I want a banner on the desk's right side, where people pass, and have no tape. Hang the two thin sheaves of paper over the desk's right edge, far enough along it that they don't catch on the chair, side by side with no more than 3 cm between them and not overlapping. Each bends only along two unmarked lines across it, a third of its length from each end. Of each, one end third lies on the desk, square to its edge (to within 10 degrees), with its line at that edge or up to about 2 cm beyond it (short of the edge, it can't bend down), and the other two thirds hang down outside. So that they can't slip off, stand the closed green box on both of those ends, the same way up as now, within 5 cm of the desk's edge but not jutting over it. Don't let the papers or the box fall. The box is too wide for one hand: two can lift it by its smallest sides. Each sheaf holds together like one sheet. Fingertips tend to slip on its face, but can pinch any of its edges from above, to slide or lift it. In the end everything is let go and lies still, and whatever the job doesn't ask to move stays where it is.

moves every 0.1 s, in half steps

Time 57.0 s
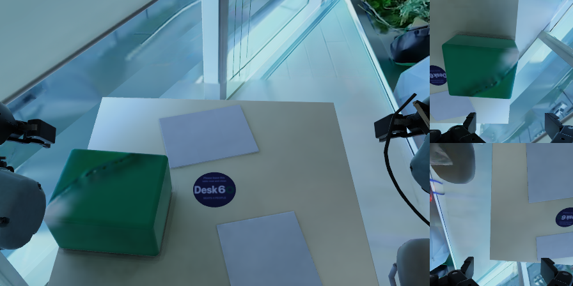C548 R585642378500587549400501497087 L415642374498588548400498499088

R479510514498500500460
R458520528496498498460
R419540556490496499460
R385556579486494497490
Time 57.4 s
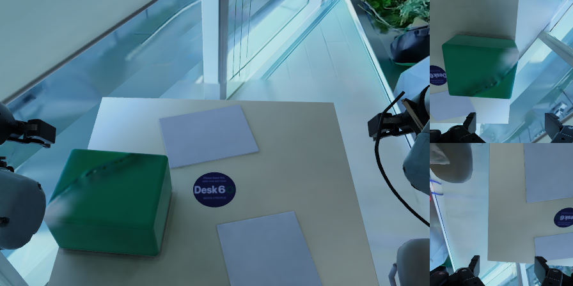C548 R580644381499588548400501496067 L415642374498588548400498499088

R356568598482492498466
R336578612482492498480
R324582619480492498492
R318582621482492498492
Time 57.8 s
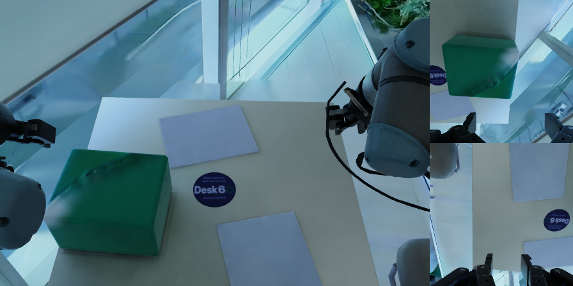C548 R562653394498592540400501493040 L415642374498588548400498499088

R316584621480492496500
R314584622480492496500
R314584622480492496500
R315586624480492496500
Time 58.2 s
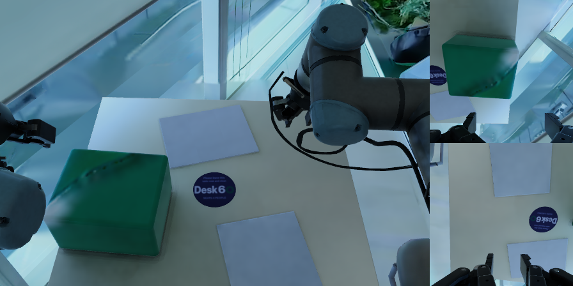C548 R541663408498595532401502489039 L415642374498588548400498499088

R315586624480492498500
R317586623480492498500
R317586623480492498500
R316588621480490498500
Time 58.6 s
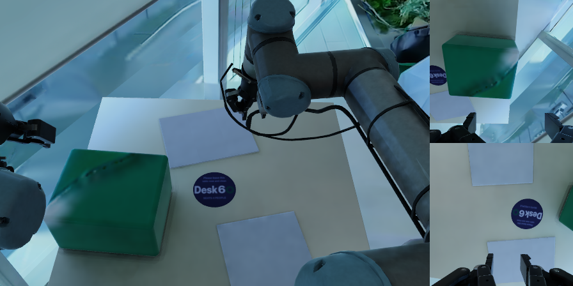C548 R519673423498597523401502486039 L415642374498588548400498499088

R316588621480490496500
R316588621480490496500
R316588621480492496500
R316588621478492496500
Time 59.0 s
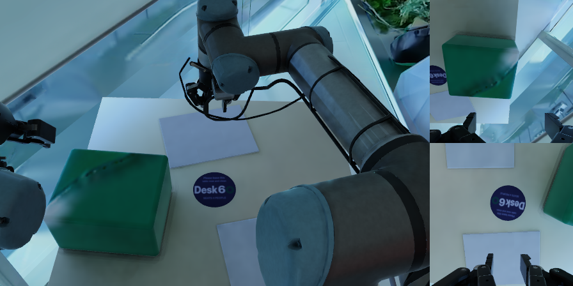C548 R497683438499599515402502482039 L415642374498588548400498499088

R318588619478492498500
R318590619478492498500
R329584610480492498500
R343578601482492498500
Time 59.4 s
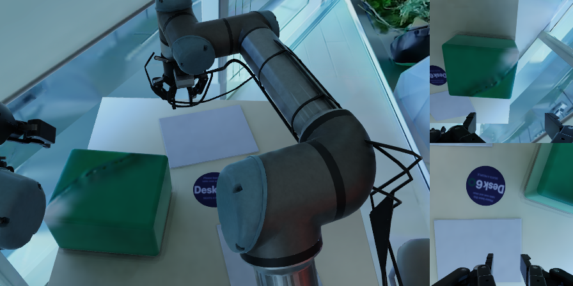C548 R476693453500600506402501478039 L415642374498588548400498499088

R371564582486494497500
R397552564488494499500
R431536540492496499500
R458524524
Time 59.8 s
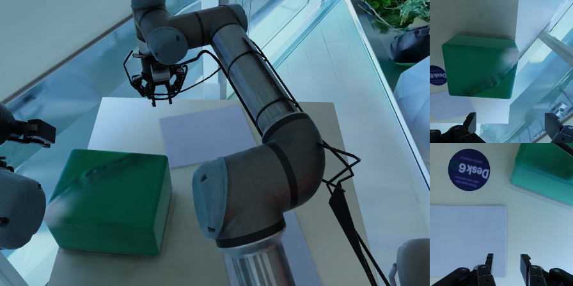C548 R463700462500600501403500476039 L415642374498588548400498499088

R477514512
R488508505
R494504503
R496504500
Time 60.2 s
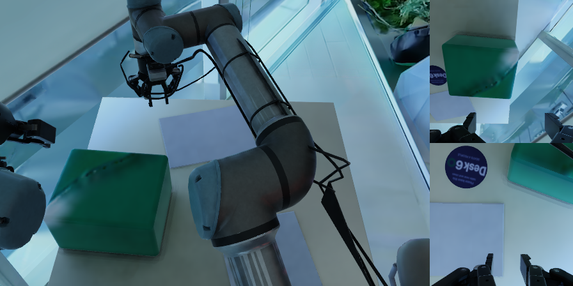C548 R461701463500600500403500475039 L415642374498588548400498499088

hold
hold
hold
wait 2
R502526502
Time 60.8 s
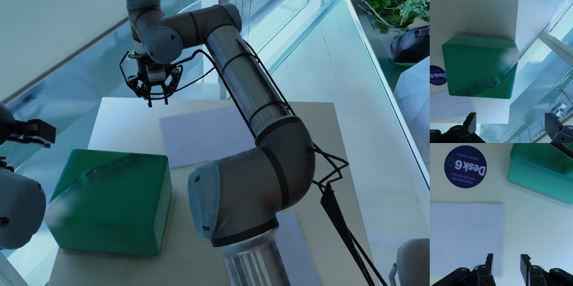C548 R460701463500600499403500475039 L415642374498588548400498499088

R502554504
R503606510
R505646514
R505676516
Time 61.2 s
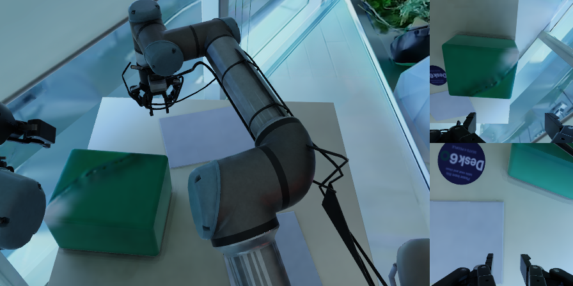C548 R460710463501600499403500475039 L415642374498588548400498499088

R506694518
R505682516
R505664512
R505626508
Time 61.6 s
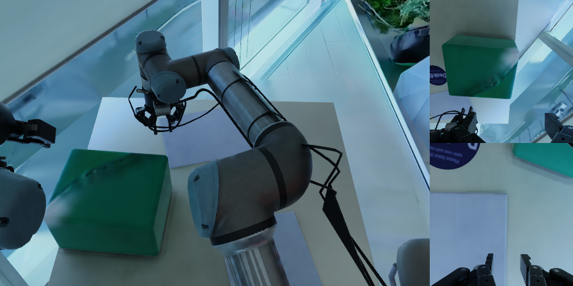C548 R461734465500600500403500475039 L415642374498588548400498499088

R505598506
R504564504
R504540502
R502522502
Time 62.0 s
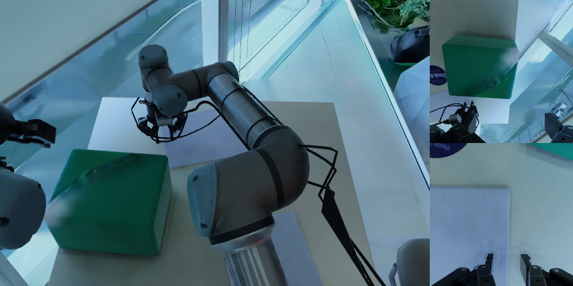C548 R461743466500600500403500475039 L415642374498588548400498499088

R502512502
R502506502
R502504502
hold
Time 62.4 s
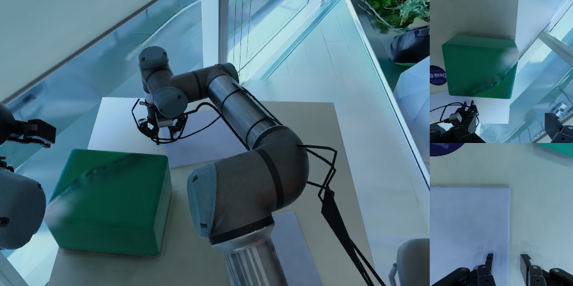C548 R461744466500600500403500475039 L415642374498588548400498499088

hold
hold
hold
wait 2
R498498502500500500460
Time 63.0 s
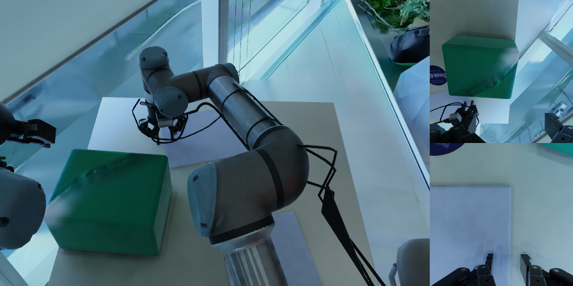C548 R461744466500600500403500475039 L415642374498588548400498499088

R496498504500500500460
R496500504500500500460
hold
R498502500500500500474
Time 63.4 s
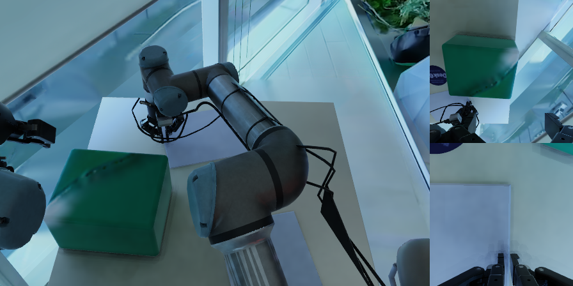C548 R461744467500600500403500475010 L415642374498588548400498499088

R500502500500500500488
R500502498500500500492
R500502498500500500492
R500502498500500500492
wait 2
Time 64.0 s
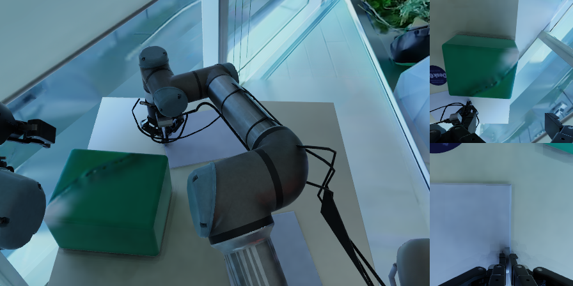C548 R461745467500600500403500475008 L415642374498588548400498499088

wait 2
R498496500
R500496502
R500496502
R500496502
R500496502
R500496502
hold
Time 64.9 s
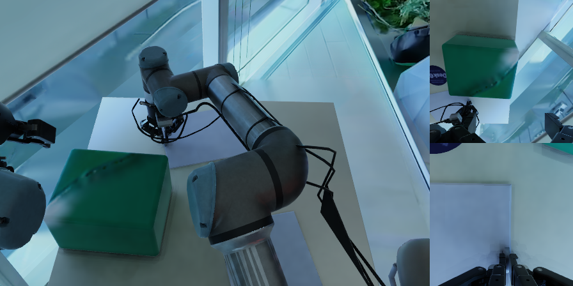C548 R461744467500600500403500475008 L415642374498588548400498499088

hold
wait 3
R522494502
R545488506500504500492
R585490512500508500492
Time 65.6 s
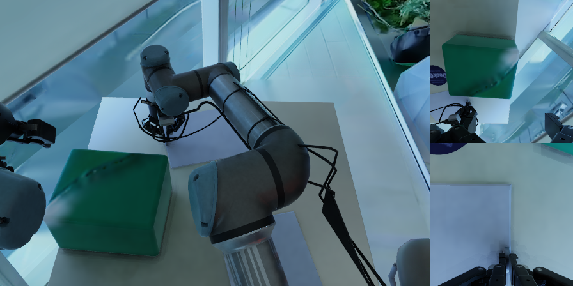C548 R463743467500600500403500476008 L415642374498588548400498499088

R620492517500512500492
R653496522500518500492
R673498524500522500492
R685500525500524500492
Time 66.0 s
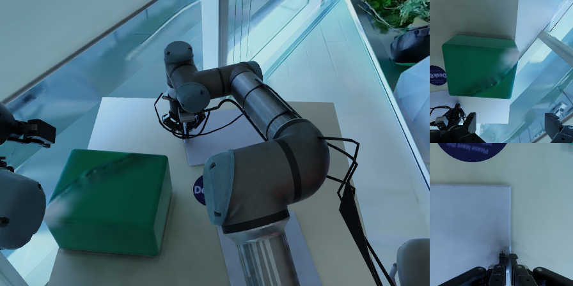C548 R479742470500600500402500482008 L415642374498588548400498499088

R691502527500526500492
R695502526500526500492
R697502526500528500492
R697502524500524500492
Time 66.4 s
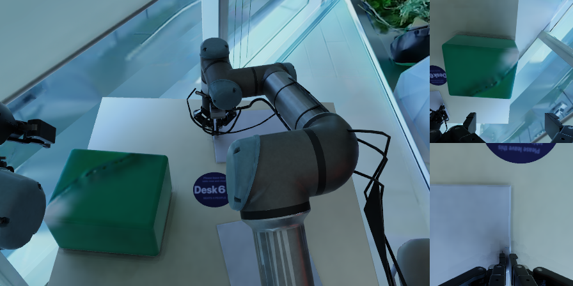C548 R503742473500600500400500493008 L415642374498588548400498499088

R697502524500522500492
R697502524500516500492
R697502522500512500492
R697502520500506500492
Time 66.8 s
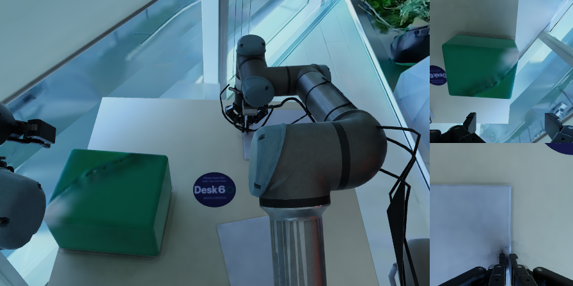C548 R526742476500600500400500501008 L415642374498588548400498499088

R699502520
R698502514
R700502508
R689502503
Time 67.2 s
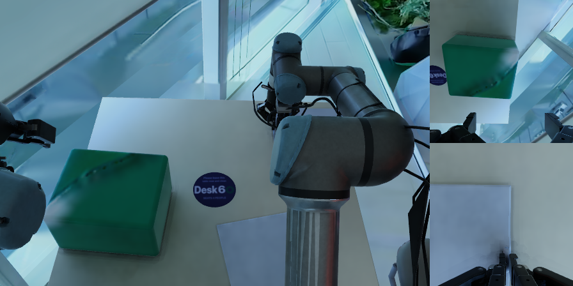C548 R550742479500600500400500501008 L415642374498588548400498499088

R681502497
R656504496
R636506496
R610508496
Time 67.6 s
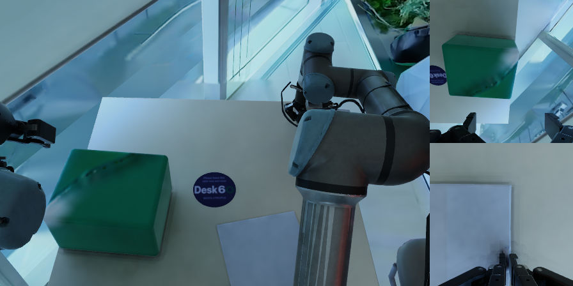C548 R570742478500600500400500501008 L415642374498588548400498499088

R590508496
R570508498
R556508497
R538506499
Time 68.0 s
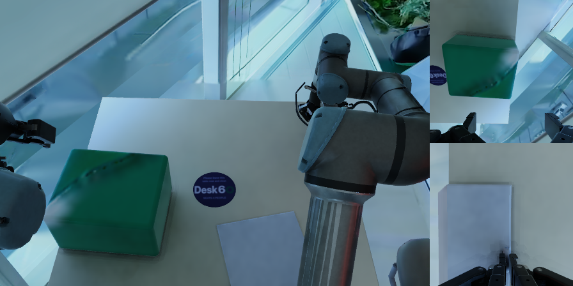C548 R579743478500600500400500501008 L415642374498588548400498499088

R524506498
R512506499
R506506497
R502506498
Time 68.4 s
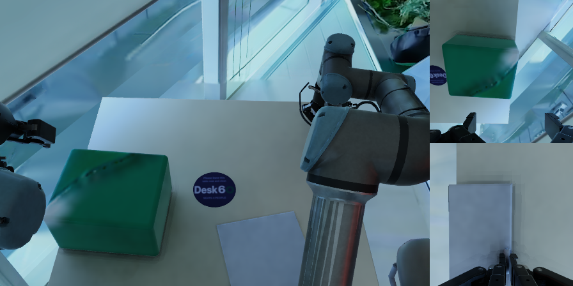C548 R581743478500600500400500501008 L415642374498588548400498499088

R502506498
R500506498
R500506498
R500506498
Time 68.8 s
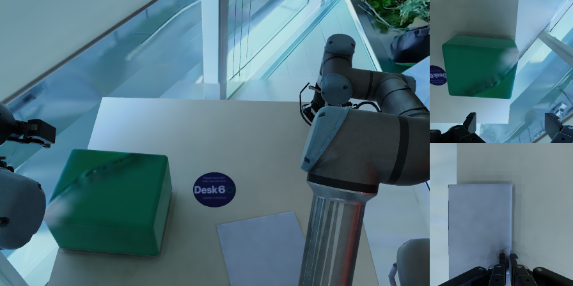C548 R582743478500600500400500501008 L415642374498588548400498499088

R500504500
R500502500
hold
hold
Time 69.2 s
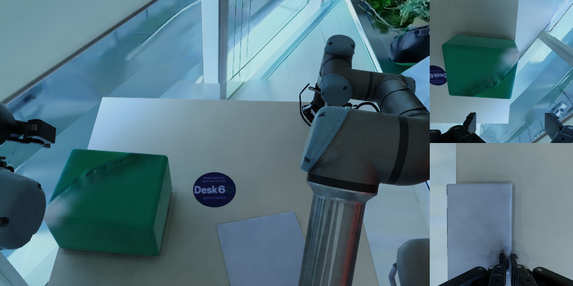C548 R582744478500600500400500501008 L415642374498588548400498499088

hold
hold
R500498500500500500532
R500498500500500500532
R500496500500500500532
